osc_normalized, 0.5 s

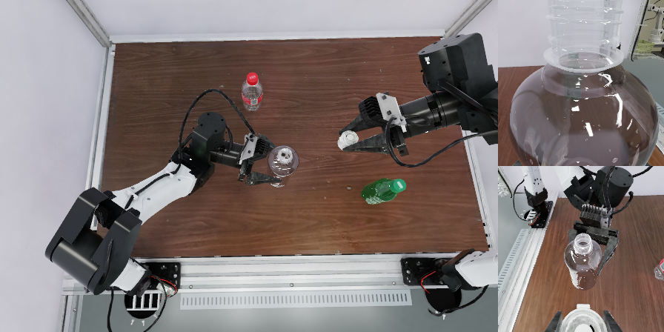R 274 -76 306, -13 83 -55, 99 11 -8, 32. L 258 39 169, -25 -96 -11, -97 24 5, 64. Camera 105 109 786, 25 0 -97, -2 -100 -1

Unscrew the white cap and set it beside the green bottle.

[0.052, -0.315, -0.199, -0.002, 0.000, -0.038, 1.00, 0.091, 0.170, -0.009, -0.006, -0.003, 0.197, 0.50]
